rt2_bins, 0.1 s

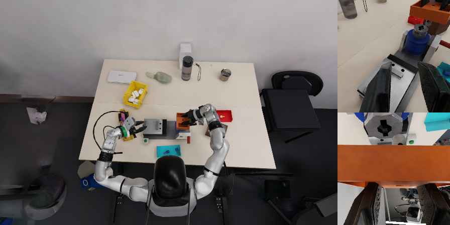R 349 -75 184, -2 74 -67, -99 7 10, 38. L 328 135 198, 43 -84 -34, -88 -48 7, 29. Camera 2 0 1058, 41 0 -91, -4 -100 -2

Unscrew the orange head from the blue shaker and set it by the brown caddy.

0 126 128 131 134 135 125 202 119 120 127 124 126 121 162
